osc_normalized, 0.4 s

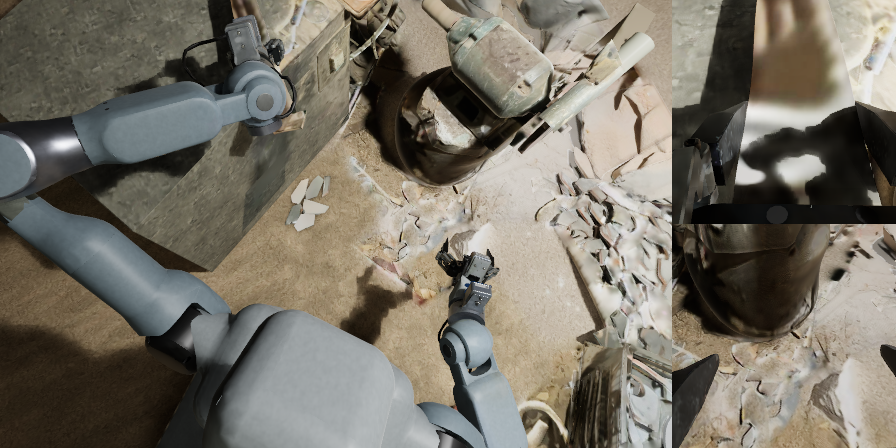R 420 -213 373, 81 12 -57, 15 -99 0, 101. L 548 393 636, 61 44 -65, 63 -77 6, 66. Camera 115 6 1428, 20 9 -98, 42 -91 0

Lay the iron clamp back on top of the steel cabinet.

[0.000, 0.000, 0.000, 0.000, 0.000, 0.000, -1.00, 0.053, 0.249, -0.098, 0.030, 0.074, 0.234, 0.49]
